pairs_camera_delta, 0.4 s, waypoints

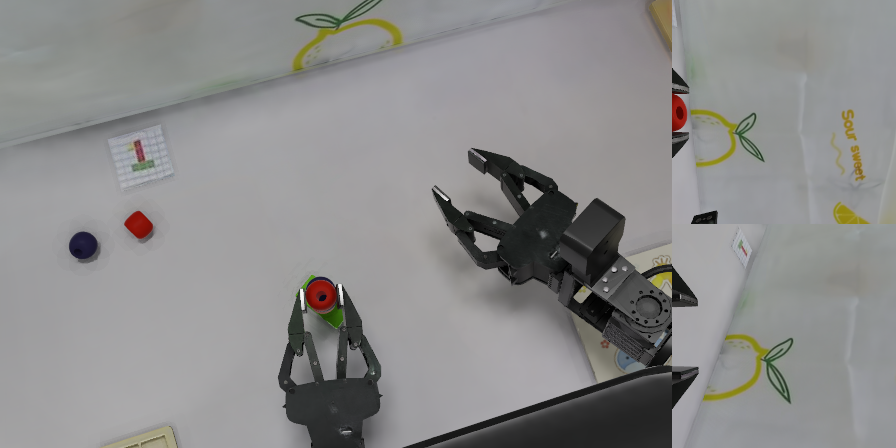R 123 -44 827, -70 -61 38, 69 -71 14, 46. L -13 73 791, -11 -97 20, 99 -10 5, 28. Camera 928, 0 -19 -98

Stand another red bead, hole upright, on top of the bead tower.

R: position x=+0 y=+0 z=+0 rotation rx=+0.0 ry=-0.1 rz=+0.0 grip=+1 | L: position x=+0 y=-7 z=+9 rotation rx=-1.1 ry=-0.1 rz=+0.0 grip=-28
